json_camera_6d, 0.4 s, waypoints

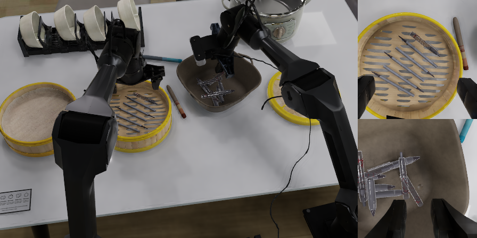R 109 -162 1204, -15 37 92, -26 -91 32, 23. L -114 -83 1076, 0 36 93, 99 -11 4, 90. Camera 966, 1 -60 -80
{"right": {"position": [0.109, -0.162, 1.204], "rotation": [-0.953, 0.196, -0.231, -0.265, -0.910, 0.320], "gripper": 0.023}, "left": {"position": [-0.114, -0.083, 1.076], "rotation": [-0.115, -0.927, 0.358, 0.993, -0.107, 0.041], "gripper": 0.090}}

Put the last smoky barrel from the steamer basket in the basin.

{"right": {"position": [0.199, -0.161, 1.188], "rotation": [-0.967, -0.256, -0.019, 0.234, -0.910, 0.343], "gripper": 0.024}, "left": {"position": [-0.093, -0.093, 1.146], "rotation": [-0.576, -0.774, 0.264, 0.815, -0.518, 0.259], "gripper": 0.021}}
